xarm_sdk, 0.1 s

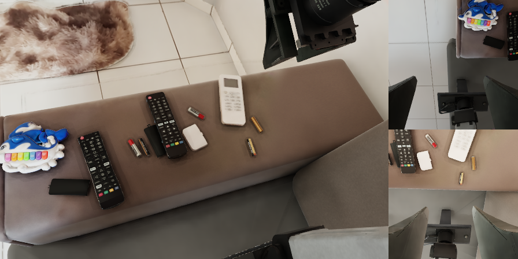R 282 -248 293, 43 2 -90, 5 -100 0, 56. L 275 272 316, 46 0 -89, -2 -100 -1, 87. Camera 68 5 578, 39 -26 -88, -30 -94 15
right.set_servo_cartesian([281.8, -247.8, 292.8, 179.9, -25.7, 2.6])
right.set_gripper_position(551)
left.set_servo_cartesian([274.6, 271.6, 315.7, -179.5, -27.4, -1.5])
left.set_gripper_position(850)

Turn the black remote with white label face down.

right.set_servo_cartesian([279.5, -215.0, 275.0, 180.3, -24.8, 1.5])
right.set_gripper_position(547)
